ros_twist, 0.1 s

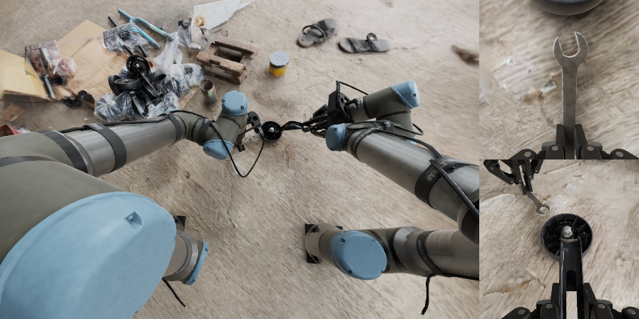R 440 -231 118, 9 63 -77, 99 -15 0, 25. L 384 50 31, 0 0 -100, -90 -44 0, 13. Camera 76 -2 770, 31 5 -95, 6 -100 -3

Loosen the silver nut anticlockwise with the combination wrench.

right_twist: {linear: {x: 0.000, y: 0.000, z: 0.000}, angular: {x: 0.00, y: 0.00, z: 0.00}}
right_gripper: {position: 0.000}
left_twist: {linear: {x: 0.004, y: 0.000, z: -0.021}, angular: {x: 0.00, y: 0.00, z: 0.00}}
left_gripper: {position: 0.000}
